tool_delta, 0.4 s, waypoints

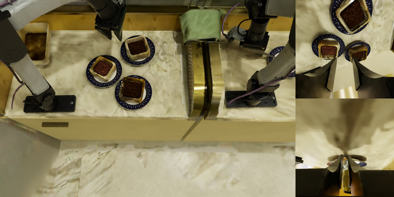R 477 805 504, 22 97 -10, 38 1 93, 10. L -120 657 484, 24 96 13, 93 -20 -30, 38. Camera 830, 0 94 35, 100 0 0

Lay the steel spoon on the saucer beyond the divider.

R500500500500501499522 L500500500501500500501
